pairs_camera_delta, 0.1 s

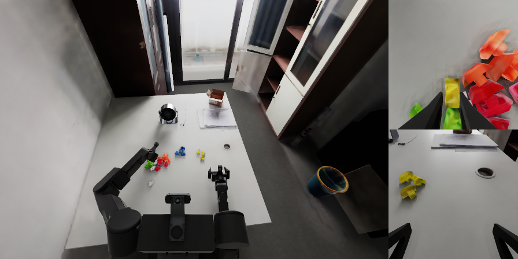R 168 280 1190, -1 -49 87, 100 -2 0, 99. L -303 219 1273, 16 36 92, 88 37 -30, 21. Camera 1158, 1 -63 -77

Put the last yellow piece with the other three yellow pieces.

L: position x=-1 y=+2 z=+4 rotation rx=+0.0 ry=-0.1 rz=+0.0 grip=+1
